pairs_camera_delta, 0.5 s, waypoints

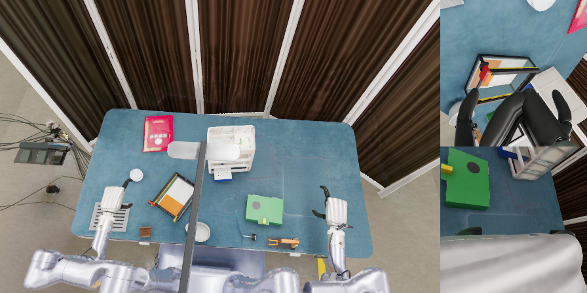R 401 220 1125, -49 -22 84, 21 -97 -13, 96, tips -20 76 136, -31 155 143, -31 74 86, -43 74 67, -58 71 57. L -389 203 1191, 61 0 79, 2 -100 -2, 94, tips 28 73 138, 42 153 144, 34 77 77, 47 83 63, 62 81 51. Camera 1320, 1 -45 -89

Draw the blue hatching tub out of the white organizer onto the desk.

L: position x=+36 y=-18 z=-17 rotation rx=+0.8 ry=-3.5 rz=+15.5
